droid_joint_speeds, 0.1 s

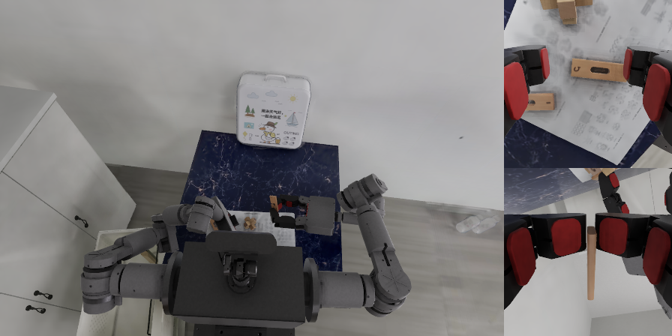R joints -13 94 43 73 -60 -121 -144, 389 -90 136, 16 97 -17, -94 20 28, 1. L joints -126 -106 165 -117 -33 124 -39, 294 52 44, 10 -19 -98, -90 -43 -1, 106. Camera -156 -29 1333, 54 2 -84, 4 -100 1

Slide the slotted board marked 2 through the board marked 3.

[0.00, 0.00, 0.00, 0.00, 0.00, 0.00, 0.00, 1.00, 0.63, -0.33, -0.01, -0.30, 0.70, 0.43, 0.72, 0.00]
